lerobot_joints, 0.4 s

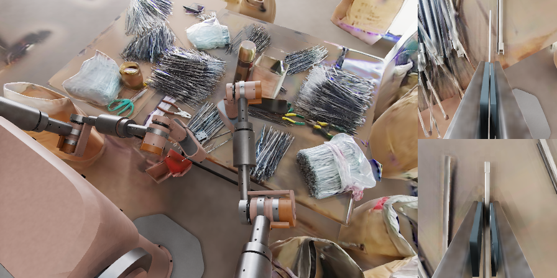R joints 152 -102 -124 -45 17 97 54, 575 -89 14, 18 -7 -98, -39 -92 -1, 5. L joints -116 -103 163 -92 -4 98 -52, 433 -19 40, 34 -14 -93, -40 -92 -1, 0. Camera 101 -276 837, 42 28 -86, 56 -83 0
{"right_j1.pos": 152.5, "right_j2.pos": -102.0, "right_j3.pos": -124.4, "right_j4.pos": -44.8, "right_j5.pos": 16.9, "right_j6.pos": 97.0, "right_j7.pos": 54.4, "right_grip.pos": 7, "left_j1.pos": -116.2, "left_j2.pos": -103.2, "left_j3.pos": 162.6, "left_j4.pos": -91.8, "left_j5.pos": -4.2, "left_j6.pos": 98.2, "left_j7.pos": -51.9, "left_grip.pos": 0}

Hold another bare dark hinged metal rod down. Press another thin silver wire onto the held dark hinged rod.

{"right_j1.pos": 152.5, "right_j2.pos": -102.0, "right_j3.pos": -124.4, "right_j4.pos": -44.8, "right_j5.pos": 16.9, "right_j6.pos": 97.0, "right_j7.pos": 54.4, "right_grip.pos": 0, "left_j1.pos": -116.6, "left_j2.pos": -106.8, "left_j3.pos": 159.3, "left_j4.pos": -86.0, "left_j5.pos": -2.8, "left_j6.pos": 96.6, "left_j7.pos": -49.3, "left_grip.pos": 0}
